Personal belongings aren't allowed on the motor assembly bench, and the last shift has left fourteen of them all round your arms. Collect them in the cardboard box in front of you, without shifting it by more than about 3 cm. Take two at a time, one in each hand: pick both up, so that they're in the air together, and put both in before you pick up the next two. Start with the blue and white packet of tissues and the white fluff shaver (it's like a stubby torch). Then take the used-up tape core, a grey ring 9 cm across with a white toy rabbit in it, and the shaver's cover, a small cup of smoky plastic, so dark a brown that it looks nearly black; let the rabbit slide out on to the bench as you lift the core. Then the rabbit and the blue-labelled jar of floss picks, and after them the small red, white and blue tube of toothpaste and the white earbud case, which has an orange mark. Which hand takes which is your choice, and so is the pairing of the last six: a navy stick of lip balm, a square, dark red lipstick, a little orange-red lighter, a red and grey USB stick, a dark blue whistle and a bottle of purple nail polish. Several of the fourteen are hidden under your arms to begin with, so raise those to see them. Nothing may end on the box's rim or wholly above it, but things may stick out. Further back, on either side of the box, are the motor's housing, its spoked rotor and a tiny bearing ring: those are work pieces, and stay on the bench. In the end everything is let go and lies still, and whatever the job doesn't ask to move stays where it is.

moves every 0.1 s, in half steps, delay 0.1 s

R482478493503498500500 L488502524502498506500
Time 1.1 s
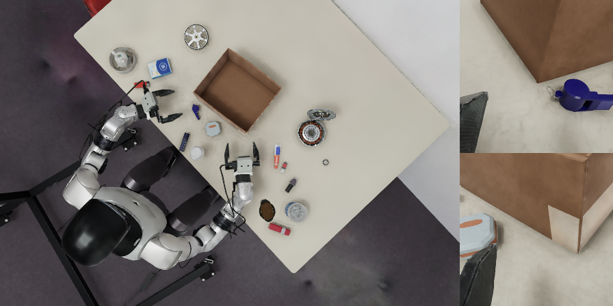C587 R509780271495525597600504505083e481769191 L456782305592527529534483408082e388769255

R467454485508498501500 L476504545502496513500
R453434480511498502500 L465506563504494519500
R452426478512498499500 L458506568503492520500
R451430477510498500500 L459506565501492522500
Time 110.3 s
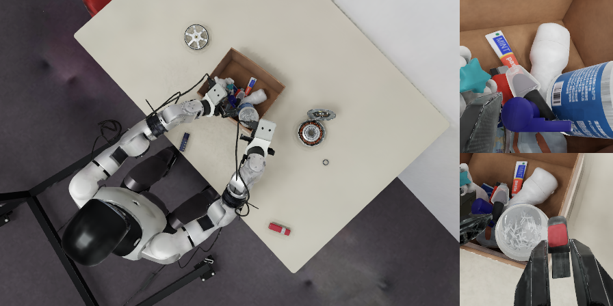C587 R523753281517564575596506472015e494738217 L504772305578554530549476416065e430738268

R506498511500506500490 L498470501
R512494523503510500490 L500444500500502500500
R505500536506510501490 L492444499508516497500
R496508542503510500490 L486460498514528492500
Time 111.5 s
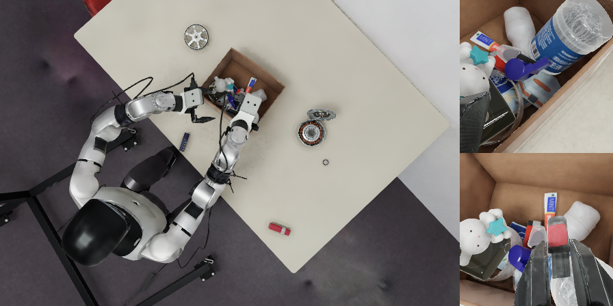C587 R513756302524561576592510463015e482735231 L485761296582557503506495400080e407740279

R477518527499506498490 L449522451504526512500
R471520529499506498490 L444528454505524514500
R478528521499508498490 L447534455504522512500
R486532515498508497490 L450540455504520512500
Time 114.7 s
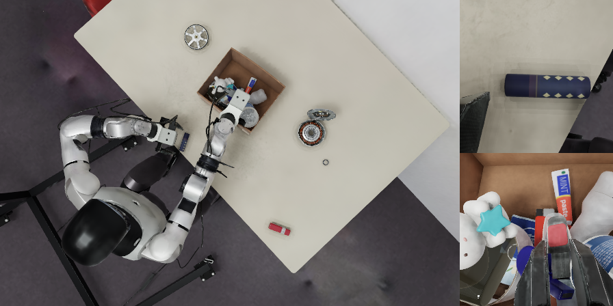C587 R508775307533563571587509452015e476739234 L456784272560577479468499405080e386743277

R495496504500498497518 L499498508
R494498502500498497518 L500498507
R495498504500498497514 L500498507
L500498507
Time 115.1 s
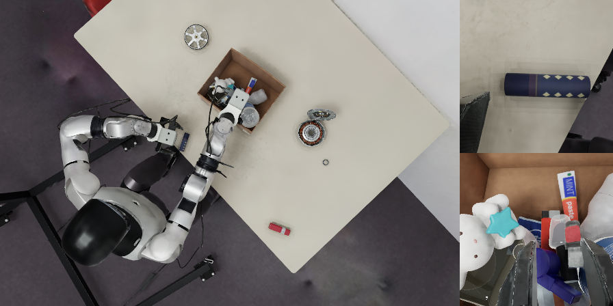C587 R507774308532562572587511453031e476739234 L456784272560577479468499405080e386743276

L500498507
L500498507
R502470499 L499502506
R502440499499502498500 L501504504
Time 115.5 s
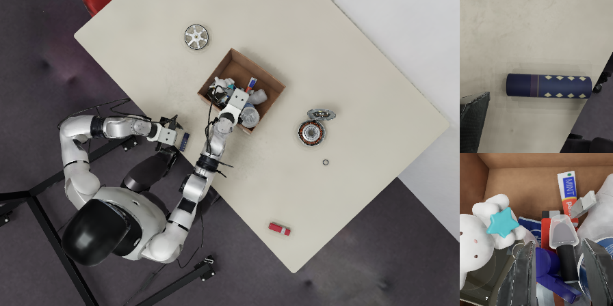C587 R507774308532562571587509452031e476739234 L456784272560577479468499405080e386743276

R500444500 L501504504
R502440493503512500500 L504504505
R511438484506526498500 L502506503500500500500
R509440488506524498500 L502506503
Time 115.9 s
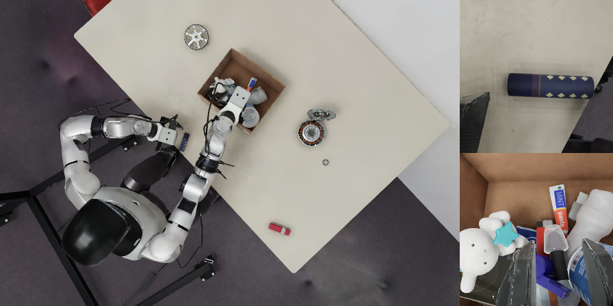C587 R510763306540561568583507445031e476738234 L456785273561577480469499405080e386743276

R519464471504524499500 L501508502
R537482453500528500500 L504506502
R535482457503526500500 L504506502
R534490452500524500500 L501506502
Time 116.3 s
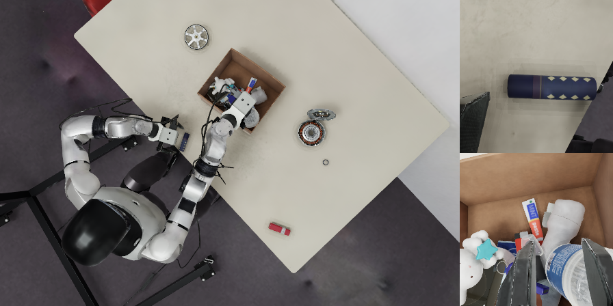C587 R516758300552560561573507432031e475741234 L457786273560577479468499405080e386744276

R537506445498524501500 L501506502
R542512436497524502500 L503506500
R525504459498516501500 L501506502
R525506457498514501511 L502506503
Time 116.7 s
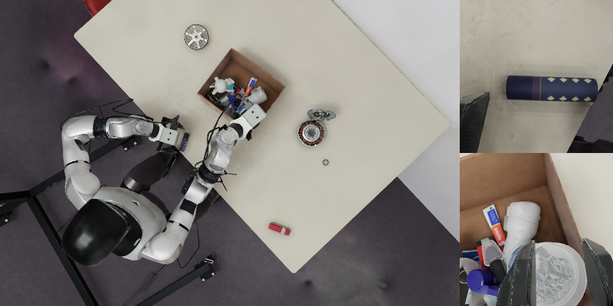C587 R523759290560561552562506422031e476745232 L457786273560577479468499405080e387744276

R529512449497518500511 L502506503
R536518434497522500506 L502508503
R526510454497516500500 L501506502
R526508451497514500507 L501506502
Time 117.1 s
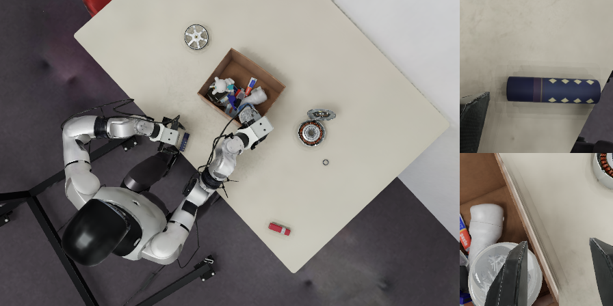C587 R529762280565562544552506415041e477749230 L458787273560577479468499405080e387745276

R527514443497516500507 L501506502
R534518428497522500500 L503508500
R522512452497516500500 L501508502
R522510449497516500507 L501508502
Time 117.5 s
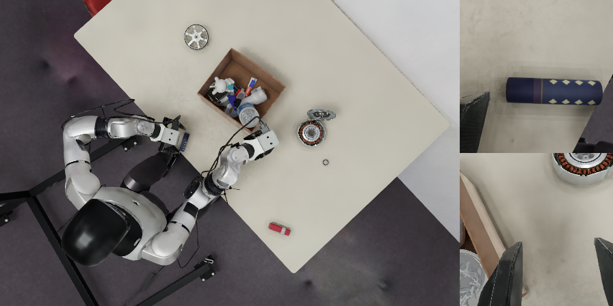C587 R534764271569563536543505410048e477752227 L458788273560577479468499405080e387745276

R522518439494518499507 L501508502
R527522423494522499500 L503508500
R518512447496514498500 L501506502
R517512445496514498507 L501506502
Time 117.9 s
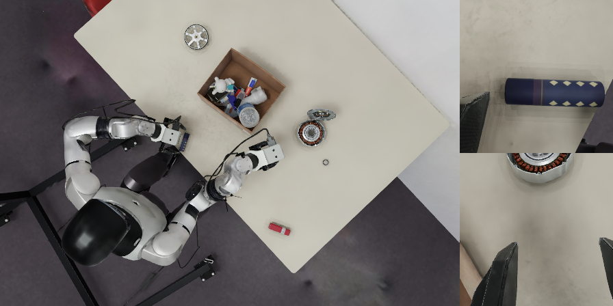C587 R538767260572564527532503405054e478756225 L458789273560577479468499405080e388746276

R516516438497516500507 L501508502
R520522423496522501500 L503510500
R512514446497514500500 L503506500
R511514444494514499500 L501506502
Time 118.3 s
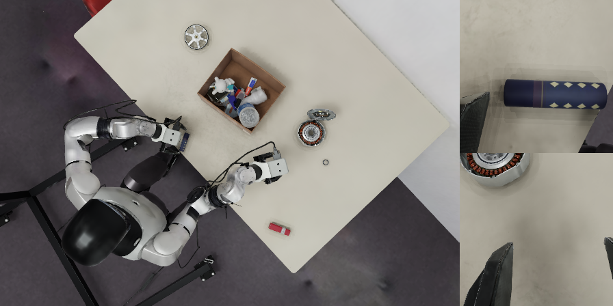C587 R541770249574565519522503403061e478759221 L459790272560577479468499405080e388746276

R510518436494516499500 L501508502
R513522421494522499500 L503510500
R508514444496516501500 L503508500
R507514442496514501500 L501506502
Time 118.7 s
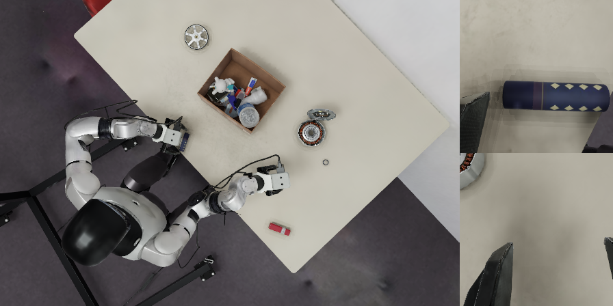C587 R543773238576565509511501401061e478762218 L459791272560577479468499405080e388747276

R504518435496516501500e502522469 L501506502
R507522418496520501500 L502508499
R502514452500512500500 L500508500
R499514451500512500500 L501508502
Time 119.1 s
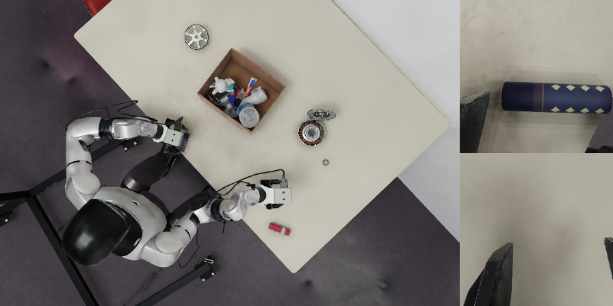C587 R545776226576565499500498400061e478765213 L459792272560577479468499405080e389747276

R496518441498514501500 L501506502
R496522424497518502500 L503508500
R498514447498512501500 L502506499
R495518446500514503500 L501506502
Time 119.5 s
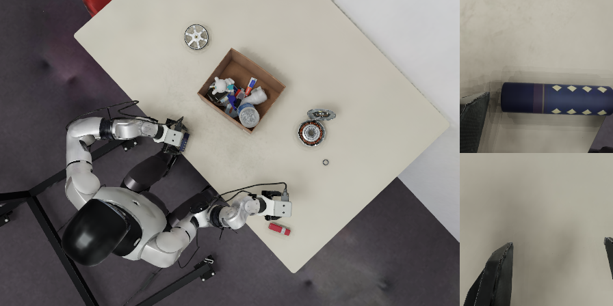C587 R544779215575566490490497401061e477767210 L460793272560577479468499405080e389748276

R490524440499516506500 L501506502
R487530422499520506500 L501508502
R491520447498512504500 L502506499
R492526452503514508500 L502508499
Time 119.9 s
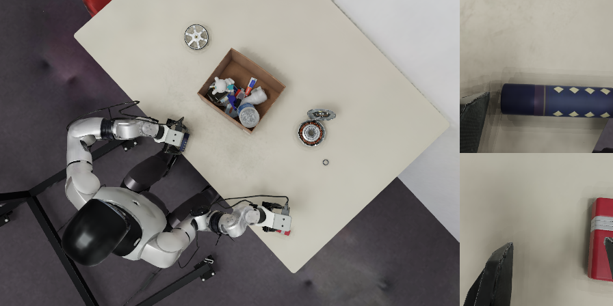C587 R543782204571568482479497402061e477769207 L460793272560577479468499405080e389748275

R490532456506514511500 L502506499
R489538451505516514500 L502508499
R489530466504510512500 L500506500
R499530481502506509500 L500506500
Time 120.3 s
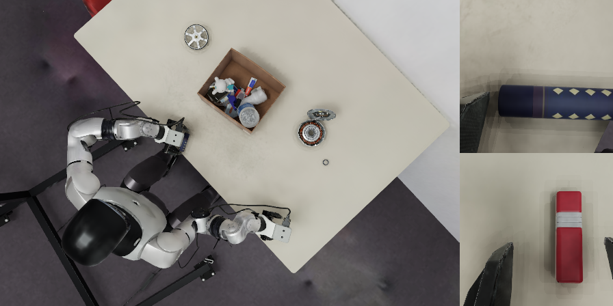C587 R542787197565572478469499405061e477770205 L460794272560577479468499405080e390748275

R504532492e497510472 L501504502
R508532497e496512468 L501504502
R510526503
R506522508 L500504500
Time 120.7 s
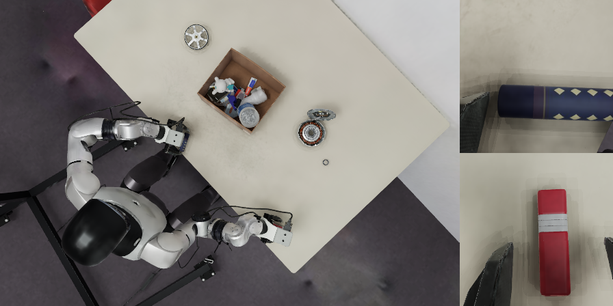C587 R543791195563574477467499405061e477770202 L460795272560577479468499405080e390749275

R507518502501496502500
R506520501
R504520499
R502518499 L502504499
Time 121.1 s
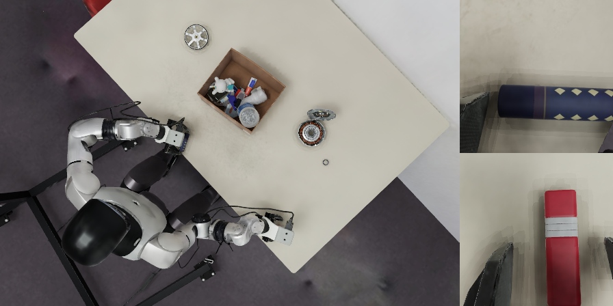C587 R544794195563575478468500405061e477771201 L460795272560577479468499405080e390749275

R502510499
R499506498
R498504497
R498504497
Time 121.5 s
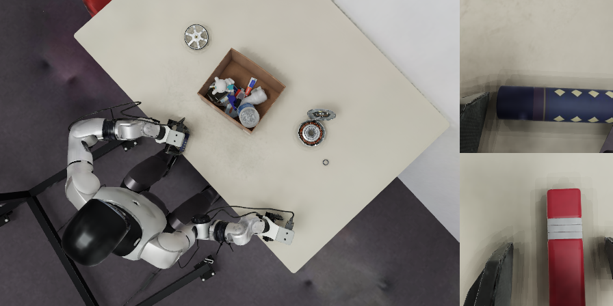C587 R544795195563575479468500405061e476771200 L460795272561577479469499405080e390749275

R498504497
R498504497
R498504497
R498504497
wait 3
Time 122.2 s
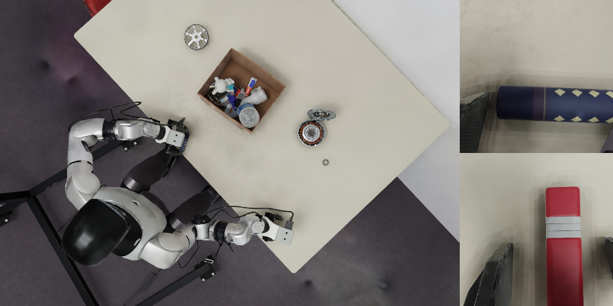C587 R544795195563575479469499405061e476771199 L460795272561577479469499405080e390749275

hold
R499500496500502500460 L499500498501500502460
R498500494500502500460 L496500495501500502460
R499500496500502500460 L496500495500500500460
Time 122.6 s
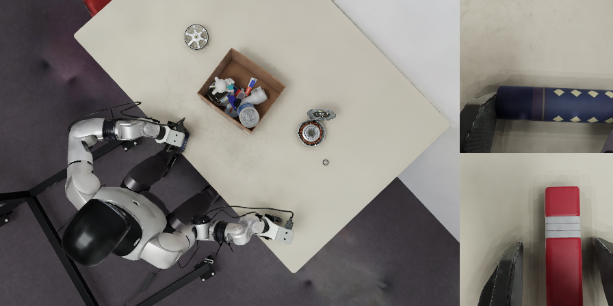C587 R544795195563575478469499405028e476771199 L460795272561577480469500405066e390749275

R499502496500500500473 L496500495500502500460
R499502498500500500481 L497500500500500500460
R499500498500500500481 L497500500500500500460
R506474518500494497481 L513478510499496498490
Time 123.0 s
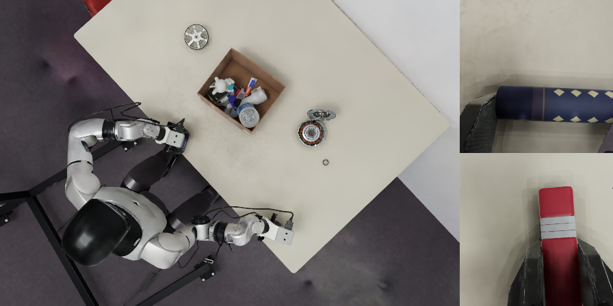C587 R544795195563575478469499405021e477771200 L460795272561577480468500405066e390749275

R512450540500486493490 L528454521496490495490
R518424571502474486490 L548426534494484489490
R518414591503464483490 L555412541492480486490
R512426593504464485490 L552414541493480488490
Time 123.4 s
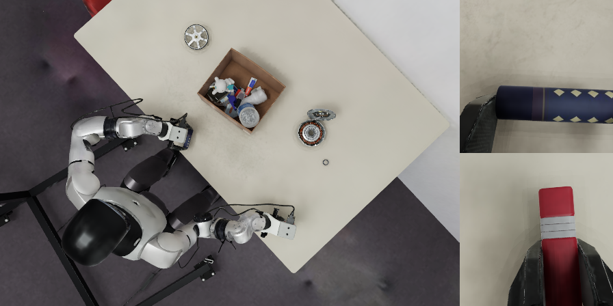C587 R547785205570570487481502402021e479769203 L467786276566573483475500403066e394747277

R505444588503466488490 L546424536493480490490
R499458583502468489490 L541432532493480490490
R496462585503466490490 L543434535492480489490
R494462586504466489490 L545432537492478489490
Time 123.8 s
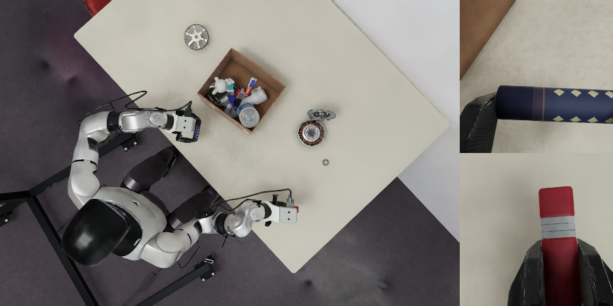C587 R548776218576565501499503400021e482766206 L475774282572569489486498401066e401743278

R493466585506468491490e512490499 L545434537493478490490
R487470587504466492490e512492499 L546444538493476490490
R485472591507464492490 L548452542492474489490
R481478586505468494490 L547458540492474489490
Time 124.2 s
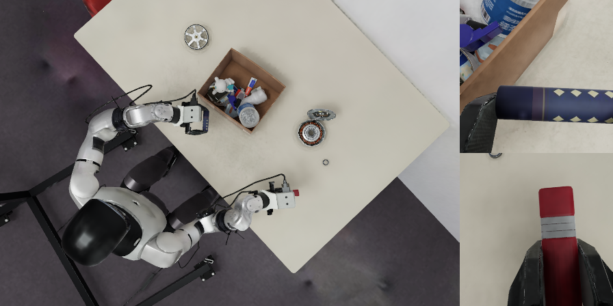C587 R547771232578561517519504402021e483764206 L484765288577564496499495400066e409740278

R482474583505468494490 L545468541493472490490
R476472585505466494490 L545478541493472490490
R477474579505468494490 L541484539494474492490
R473474577505468494490 L540486540494472492490
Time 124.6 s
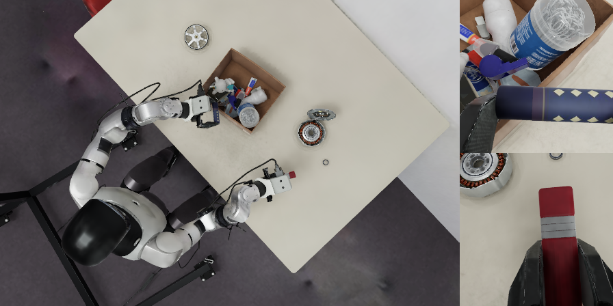C587 R543767245575557533537504407021e485762208 L492762294580560505515489402066e417739276

R472470580505466494490 L540490540495470494490
R471470576506468495490e517480503 L538492534495474494490
R467470574505468496490e520478503 L532496533496472495490
R463470577506466498490 L528498531496472495490
